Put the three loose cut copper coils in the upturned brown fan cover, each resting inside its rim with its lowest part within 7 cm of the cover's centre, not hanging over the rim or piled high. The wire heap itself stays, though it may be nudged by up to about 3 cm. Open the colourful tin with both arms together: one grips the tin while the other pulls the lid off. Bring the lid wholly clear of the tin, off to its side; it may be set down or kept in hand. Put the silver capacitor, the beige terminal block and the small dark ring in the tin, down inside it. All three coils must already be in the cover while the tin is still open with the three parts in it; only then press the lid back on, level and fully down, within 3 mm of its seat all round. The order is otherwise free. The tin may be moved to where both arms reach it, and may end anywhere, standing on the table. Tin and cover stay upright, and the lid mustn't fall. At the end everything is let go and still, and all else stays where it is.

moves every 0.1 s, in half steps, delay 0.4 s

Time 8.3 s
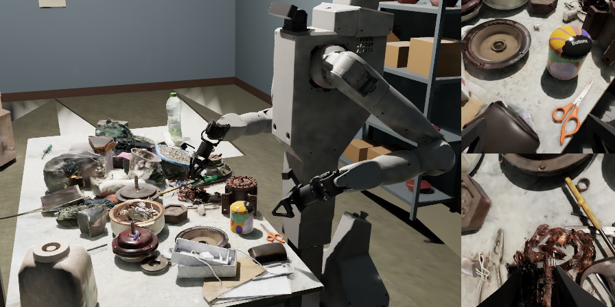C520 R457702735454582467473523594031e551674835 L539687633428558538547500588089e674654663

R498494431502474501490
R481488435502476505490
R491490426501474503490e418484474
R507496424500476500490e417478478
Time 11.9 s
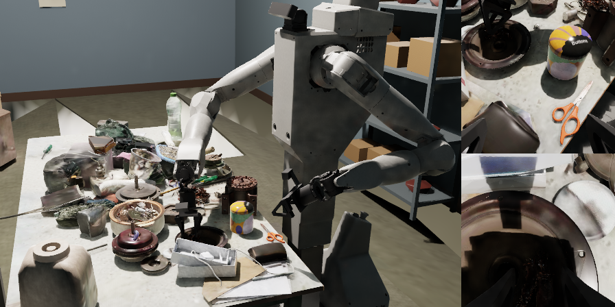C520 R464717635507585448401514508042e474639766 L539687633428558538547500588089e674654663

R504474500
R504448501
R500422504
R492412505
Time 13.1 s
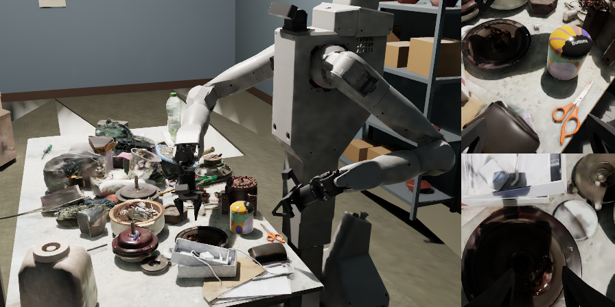C520 R464701635508585448401513507043e470633769 L539687633428558538547500588089e674654663

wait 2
R498502529504486501500
R496502556509472503500
R477496575511468506500
R464482568508468507500
R468480565507466511500
R475484563507464511500e483464534
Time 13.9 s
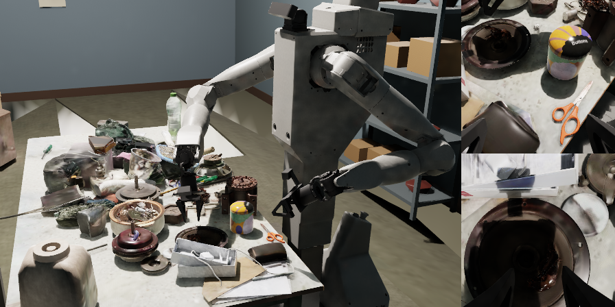C520 R467704639513586451401515500043e469631771 L539687633428558538547500588089e674654663

R485486565507464509495e492482538
R490500569508466507495
R493506576509464505500
R485494569507464509500e494484538
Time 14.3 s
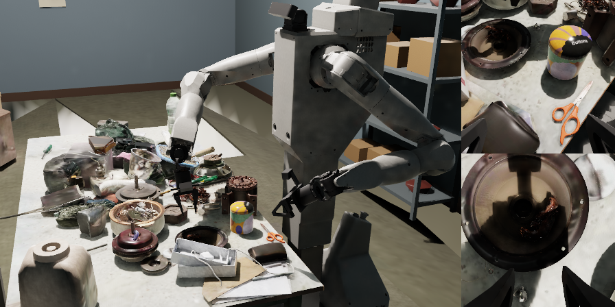C520 R462703654519590462403511476043e462619777 L539687633428558538547500588089e674654663

R475482561504466512500e499494544
R485494565503466510500
R496510580508464507500
R490500573505464510500e504498548
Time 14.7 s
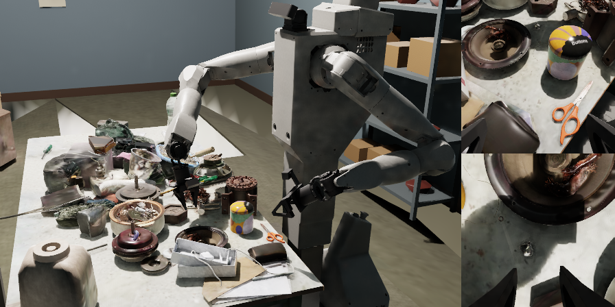C520 R462705670524594475413509452038e460614784 L539687633428558538547500588089e674654663

R483488564502464511500e510510555
R487494565500466511500
R496510580505466508500
R494502574503466510500e513508558
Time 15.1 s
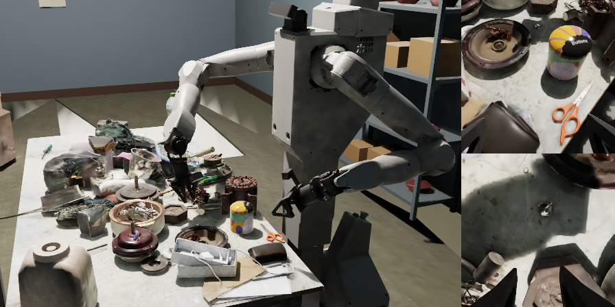C520 R459704684523596485428506431038e460611792 L539687633428558538547500588089e674654663

R485490565500464513500e519518565
R488496568498466510500
R497512582504466508500
R495506577501464509500e526516569
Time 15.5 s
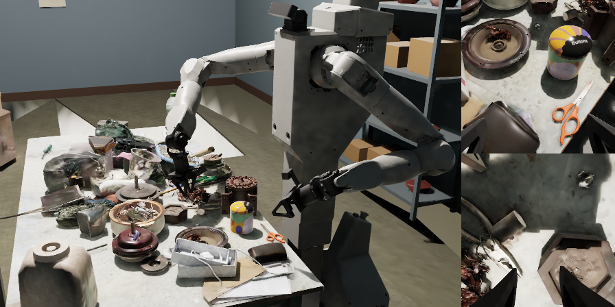C520 R457704698519598492448503415038e461610802 L539687633428558538547500588089e674654663

R486492567498464512500e532524574
R490498569496464511500
R501514584499464508500
R497508578497466508500e543516575
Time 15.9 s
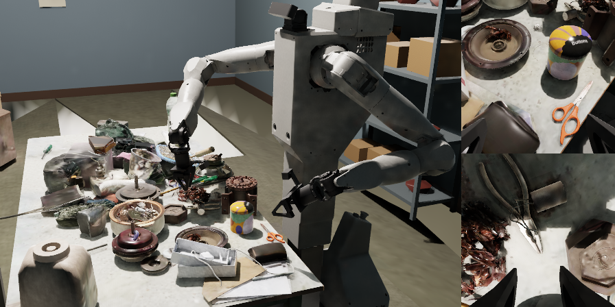C520 R455704711513599496472500404038e464611814 L539687633428558538547500588089e674654663

R490500569495466509500e549524576
R490506573494464511500e553522577
R506530583498466506500
R506536570499470504500
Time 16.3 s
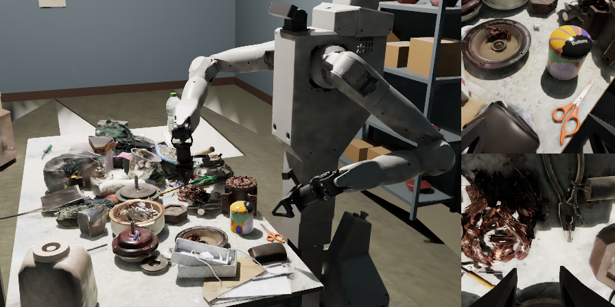C520 R453704725506600496498497400038e470612827 L539687633428558538547500588089e674654663

R500520540497480503500e536520537
R495512519497488503500e530530524
R502526518497490501500
R517540523501492498500
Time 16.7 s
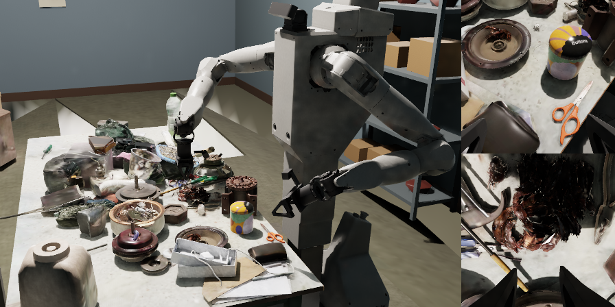C520 R451706739501600493524493403038e478615840 L539687633428558538547500588089e674654663

R511532523501494498500
R498516512
R491508507499496502500e512514507
R495510509e512516507
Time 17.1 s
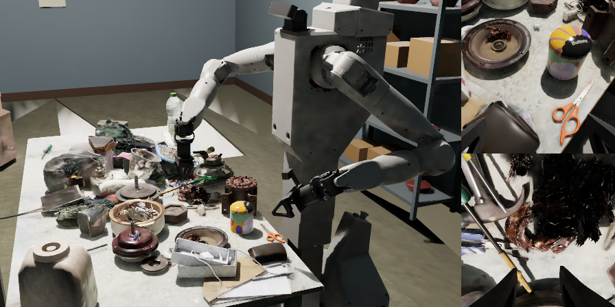C520 R450709742499600491534491406038e483618844 L539687633428558538547500588089e674654663

R506520513500496500500
R510522514
R503510510
R499502502
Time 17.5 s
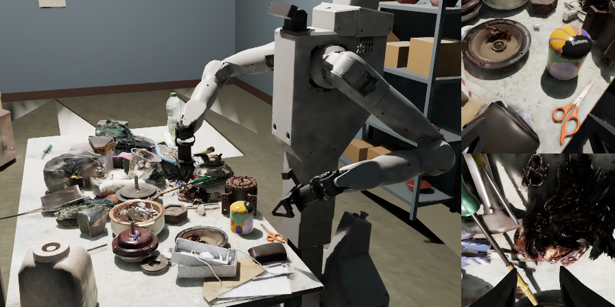C520 R449711744498599490536491407038e485620846 L539687633428558538547500588089e674654663

hold
hold
hold
R490518498
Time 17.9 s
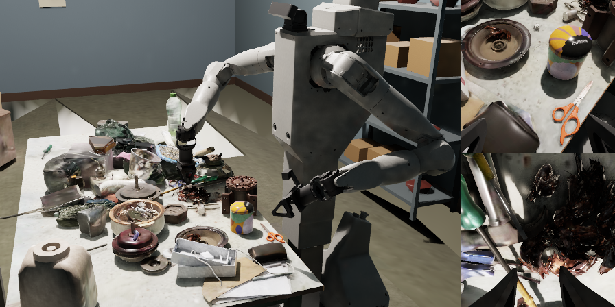C520 R451715747500600491537491408038e486621847 L539687633428558538547500588089e674654663

R483536500
R487544500
R503544491
R510536491
R512528492
R516526497499498497492
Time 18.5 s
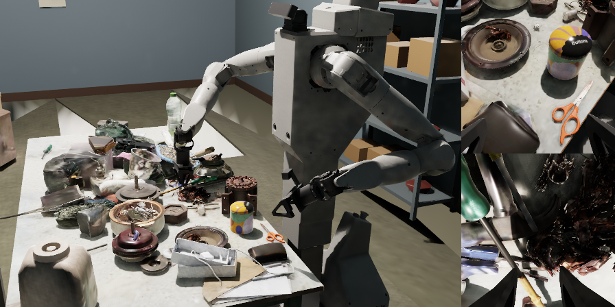C520 R447718748498600490537492407038e486622846 L539687633428558538547500588089e674654663

R518524502500498496492
R521524501500500496485
R524522505501500496485e507516498
R520516503501500496485
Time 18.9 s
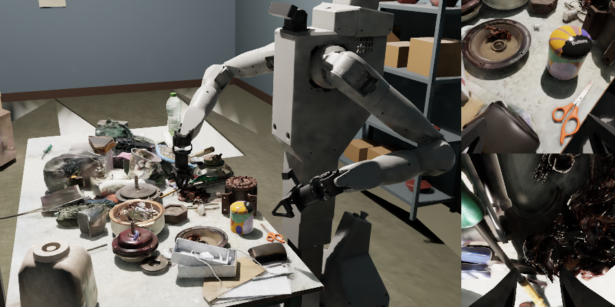C520 R445721746497599490538492408036e485624844 L539687633428558538547500588089e674654663

R519514505503498497489
R512512507503498497492
R509508503
R508508503
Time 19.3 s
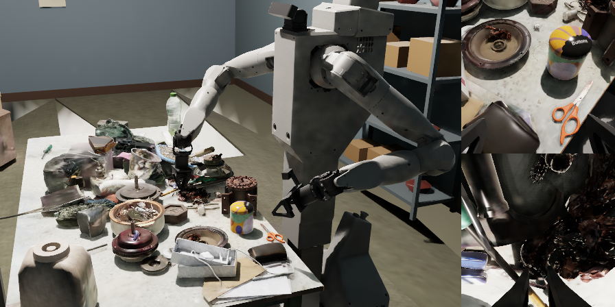C520 R446722745497599488537490408014e486625844 L539687633428558538547500588089e674654663

R508508503
R508508503
R504484500
R503460497
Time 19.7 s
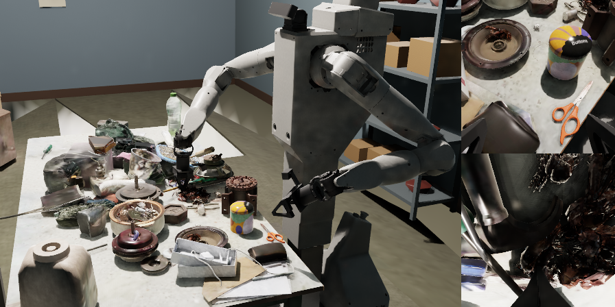C520 R447723746498599489538490408000e486625844 L539687633428558538547500588089e674654663

R498424495
R493398495
R485426499
R487470501
hold
R508506503
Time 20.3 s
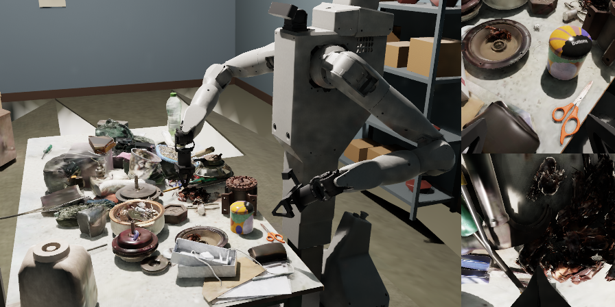C520 R450715746501600491538491408000e486623845 L539687633428558538547500588089e674654663

hold
hold
hold
hold
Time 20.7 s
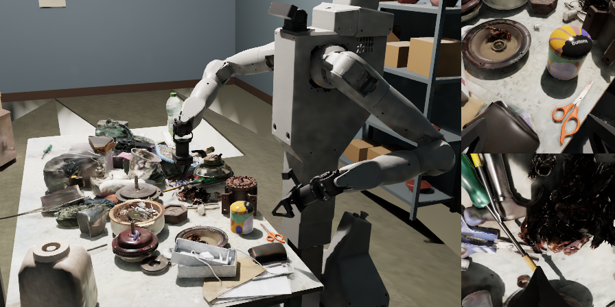C520 R447708746499599490538491408000e486619847 L539687633428558538547500588089e674654663

hold
R505526498509498505529
R510554497518494509529
R516546491514494503519
R518540485
R502536494
R496530499
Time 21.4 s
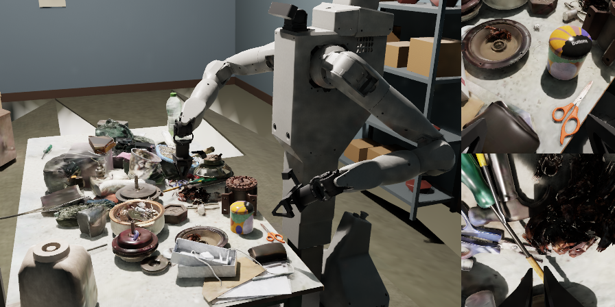C520 R447710747496600494539496408018e485620846 L539687633428558538547500588089e674654663

R501528498
R503528497
R504522495
R505512491500500500509
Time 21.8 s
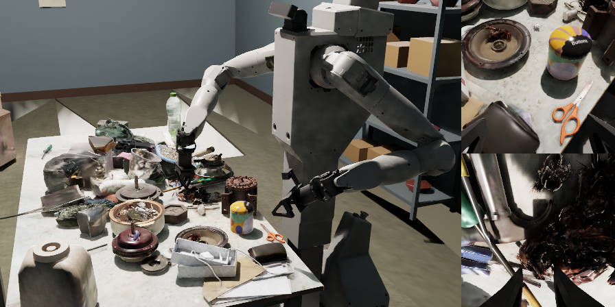C520 R449719746495600498541500409028e484625842 L539687633428558538547500588089e674654663

R509512488500500500509
R510510489500500500505
R513510488
R516512487
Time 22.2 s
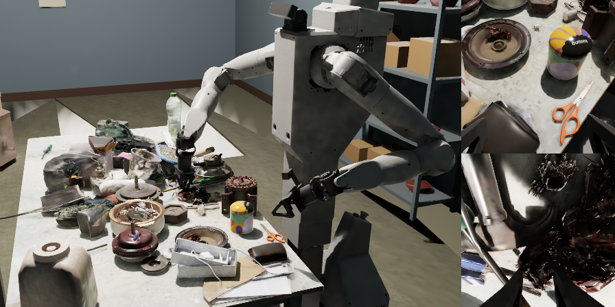C520 R448722745495600498541500409030e484626841 L539687633428558538547500588089e674654663

R517512483
R516512487
R515510493
R513508499
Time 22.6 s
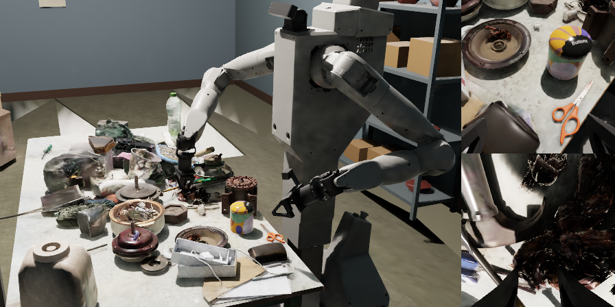C520 R448722743494600498541501409036e484627840 L539687633428558538547500588089e674654663

R511508498
R511508500
R511508500
R511508500
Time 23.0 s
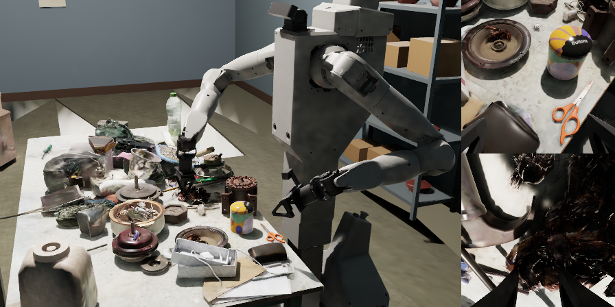C520 R449722742493600498541501409036e483628838 L539687633428558538547500588089e674654663

R511508500
R511508498
R513506511500500494500
R511504521502502490500
R510504519501502492500
R502512518503502497500
R499518519505502498500
R499522519504502495500
R499526519
R501532520506502500500
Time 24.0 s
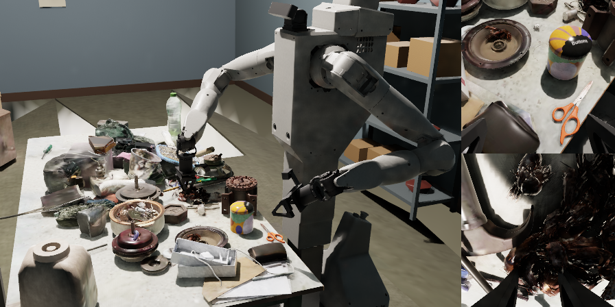C520 R451722742498600497540499409036e484627839 L539687633428558538547500588089e674654663

R503536520506500500500
R505536521506500500500
R507534526506502500500
R507532526506502500500
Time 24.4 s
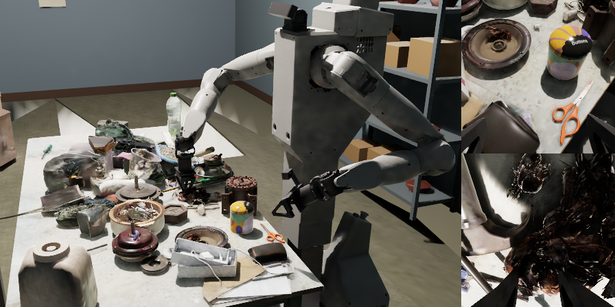C520 R450722742500600497540497408036e483627839 L539687633428558538547500588089e674654663

R507532526507502498500
R510532525507502498500
R509532527507502498500
R509532527507502498500
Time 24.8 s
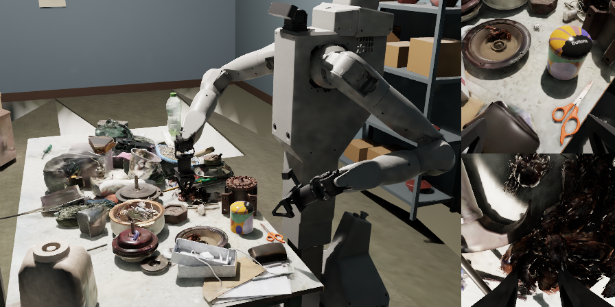C520 R450723741499600497541497409036e483628838 L539687633428558538547500588089e674654663

R509532527507502498500
R509532527507502498500
R509524527507502498500
R509516527507502498500
R509512527505502498500
R510510525
R508512531
R505514534
R505514532
R504516536506500500500
R503516537506500500500
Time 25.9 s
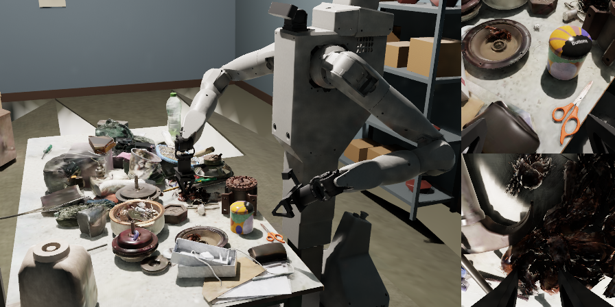C520 R450723742499600497540497408036e483627839 L539687633428558538547500588089e674654663

R505516538507500498500
R505516534507500498500
R507516528507500498500
R507516526507500498500
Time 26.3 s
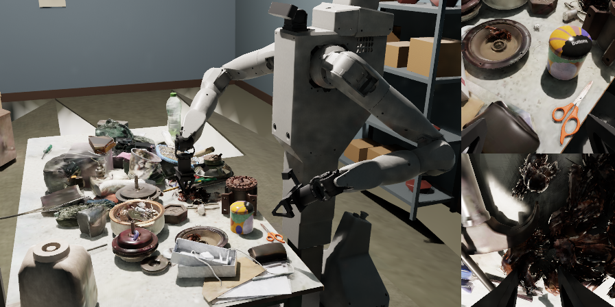C520 R450723743500600496540496408036e484627840 L539687633428558538547500588089e674654663

R507516526507500498500
R506516525506500500500
R506516525506500500500
R507516526507500498500
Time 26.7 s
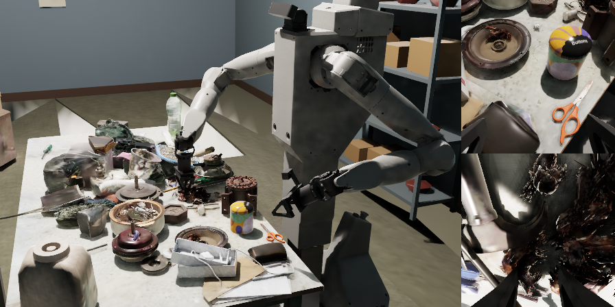C520 R449723744500600496540497408036e484626841 L539687633428558538547500588089e674654663

R507516526507500498500
R508514514507500498500
R509514505507500498500
R508514495506500500500
R509512486
R511512483
R513510477
R512496485
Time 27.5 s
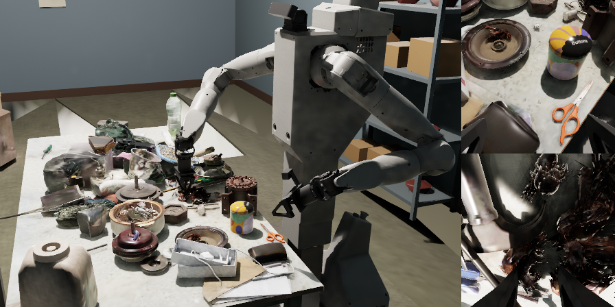C520 R449723745499600499540499408036e484627840 L539687633428558538547500588089e674654663

R510484495
R506478500
R497474503
R488482510
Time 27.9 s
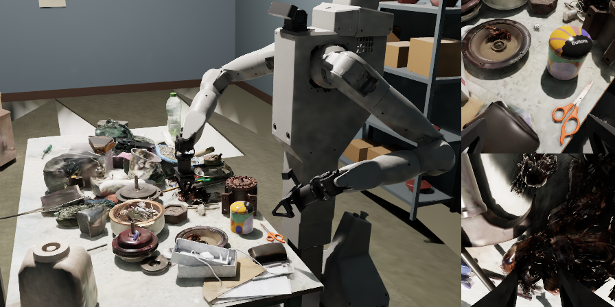C520 R449723742498600501540501408036e483628837 L539687633428558538547500588089e674654663

R481490516
R484494515
R484496515499500502506
R483498517501500503506
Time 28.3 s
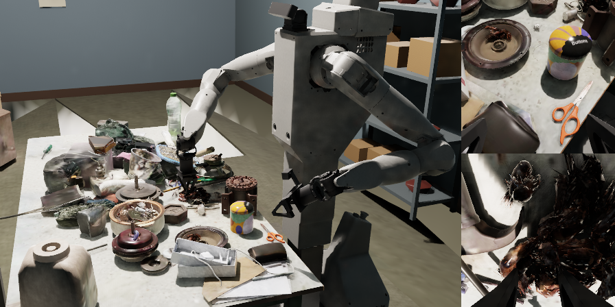C520 R452721741501600500540499408036e483627838 L539687633428558538547500588089e674654663

R485498518
R485496512
R489494507
R490494503
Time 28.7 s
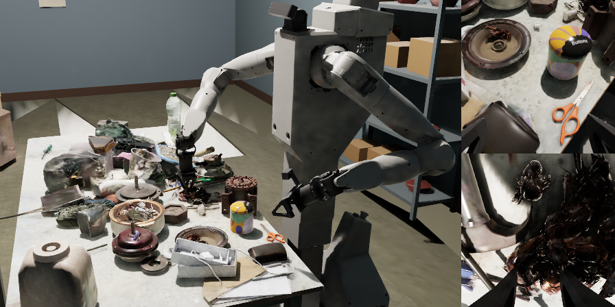C520 R452721743501600499540499408040e483626839 L539687633428558538547500588089e674654663

R490494503
R490494503
R490494503
R490494503
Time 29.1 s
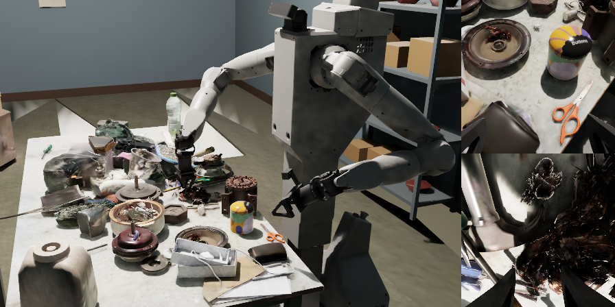C520 R451721745501600500540500408041e483626840 L539687633428558538547500588089e674654663

R493496502
R495498502
hold
hold
R497498501
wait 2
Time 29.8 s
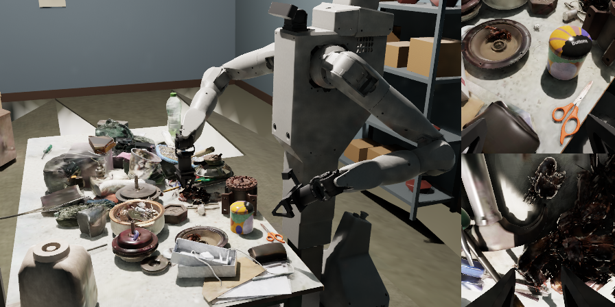C520 R450721745501600500540500408041e483626840 L539687633428558538547500588089e674654663

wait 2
R496508499500504500500
R494516498
R496518499498506499500
R500514496
R504516495
R502516494
R504518495
R503518497
